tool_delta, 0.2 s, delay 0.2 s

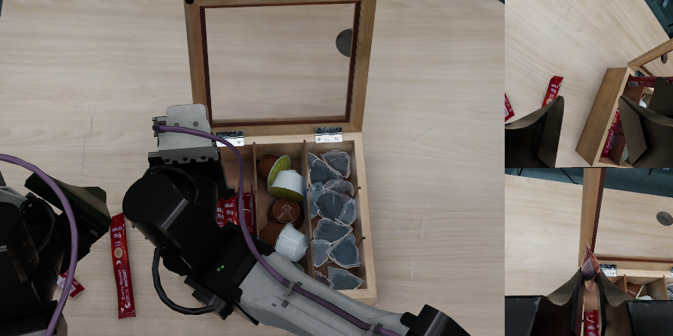R -65 893 340, -1 29 96, 99 -11 5, 12. L -208 877 247, -3 58 82, 73 -54 42, 60. Camera 1058, 0 95 32, 100 0 0

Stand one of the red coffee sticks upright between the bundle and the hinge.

R455496513501495498497 L500500500500500500501
